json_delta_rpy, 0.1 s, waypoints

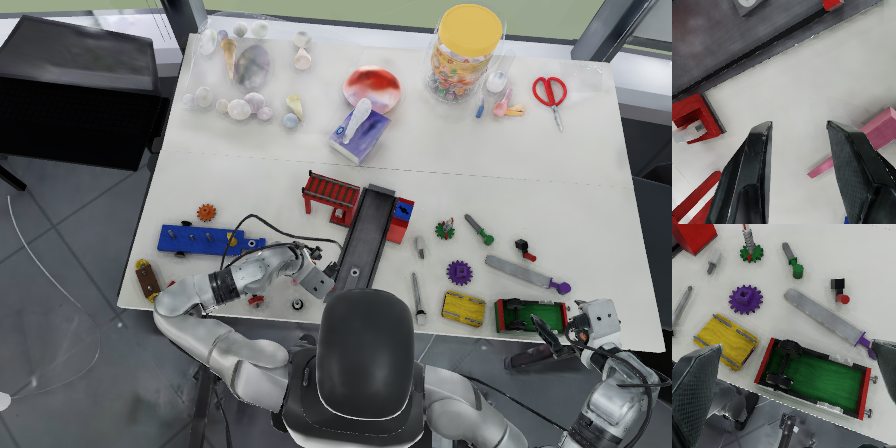R 166 -360 185, 73 31 -61, 38 -92 -1, 86. L 258 98 60, 29 -31 -91, -69 59 -42, 30. Camera -41 37 993, 39 2 -92, 9 -100 2

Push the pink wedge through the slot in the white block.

{"right": {"position": {"x": -0.3, "y": 0.2, "z": -0.1}, "rotation": {"roll": 0.3, "pitch": -0.4, "yaw": 0.0}}, "left": {"position": {"x": -16.5, "y": 19.9, "z": 4.2}, "rotation": {"roll": 16.7, "pitch": 0.7, "yaw": -15.6}, "grip": 0.36}}
